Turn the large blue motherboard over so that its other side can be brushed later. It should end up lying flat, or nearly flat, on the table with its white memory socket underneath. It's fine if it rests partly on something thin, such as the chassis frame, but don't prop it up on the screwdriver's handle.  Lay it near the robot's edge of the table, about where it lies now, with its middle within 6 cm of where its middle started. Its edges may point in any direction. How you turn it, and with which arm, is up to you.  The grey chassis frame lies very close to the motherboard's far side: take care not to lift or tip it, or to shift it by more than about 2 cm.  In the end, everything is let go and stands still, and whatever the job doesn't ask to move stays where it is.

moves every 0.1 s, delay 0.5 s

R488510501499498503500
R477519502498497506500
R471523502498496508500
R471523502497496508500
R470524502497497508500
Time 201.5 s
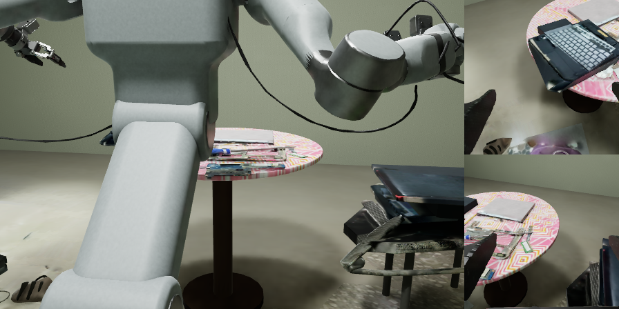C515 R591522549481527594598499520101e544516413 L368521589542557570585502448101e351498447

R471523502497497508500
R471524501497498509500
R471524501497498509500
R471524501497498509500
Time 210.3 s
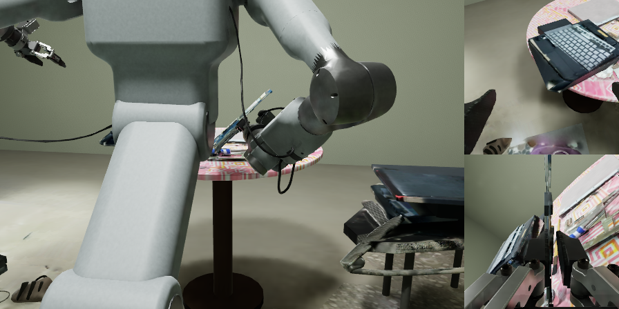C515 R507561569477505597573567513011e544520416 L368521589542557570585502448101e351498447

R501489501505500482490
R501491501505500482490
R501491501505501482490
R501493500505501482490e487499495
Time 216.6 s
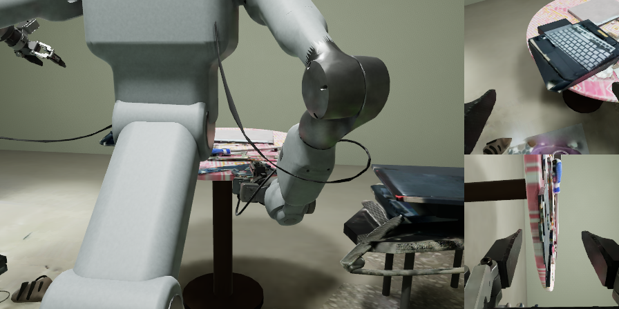C515 R514591544482514597505401515062e541514412 L368521589542557570585502448101e351498447

Re506498502
hold
hold
hold
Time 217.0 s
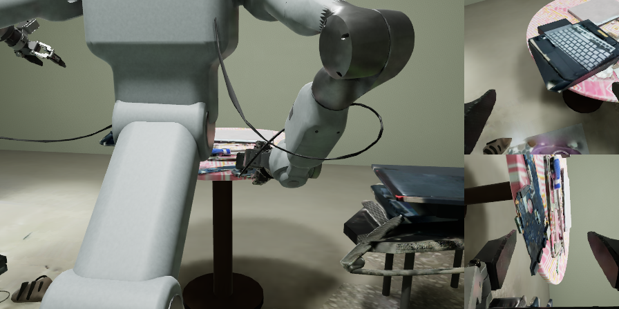C515 R515583543482524595509404526069e545502407 L368521589542557570585502448101e351498447

hold
hold
hold
hold
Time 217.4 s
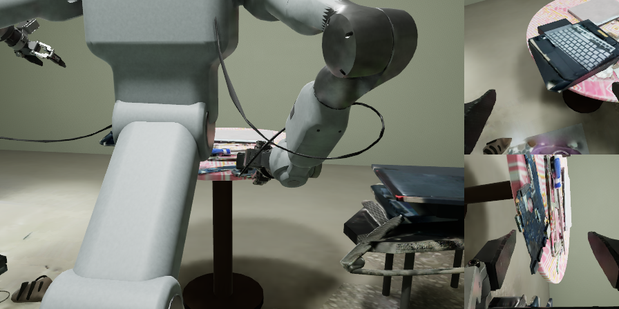C515 R515583543482524595509404526069e546502407 L368521589542557570585502448101e351498447

hold
hold
hold
hold
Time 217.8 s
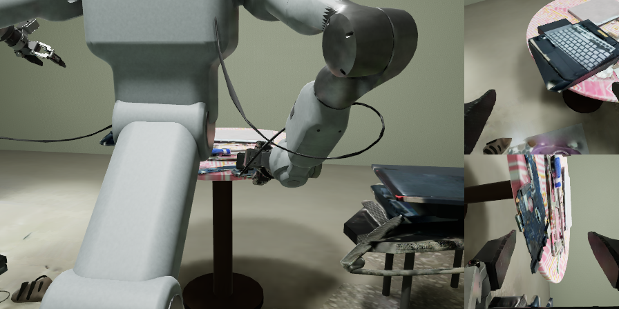C515 R516583543483524595509404526069e546502407 L368521589542557570585502448101e351498447

hold
hold
hold
hold
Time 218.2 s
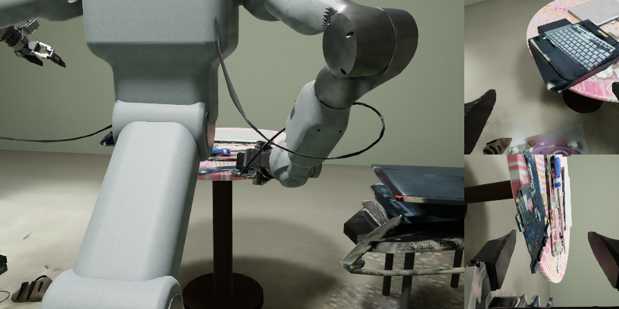C515 R516583543483524595509404526069e546502407 L368521589542557570585502448101e351498447

done
